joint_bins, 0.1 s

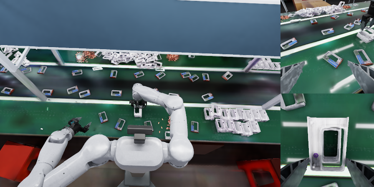R joints -10 -83 -17 -63 -12 -32 67, 444 17 73, -2 0 -100, -1 100 0, 63. L joints 12 42 26 -120 -59 -5 -28, 254 399 187, 75 -32 -58, -40 -92 -2, 83. Camera -147 10 1258, 52 -1 -85, 3 -100 3

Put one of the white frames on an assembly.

130 128 127 127 129 128 128 159 128 128 128 128 128 128 128 255
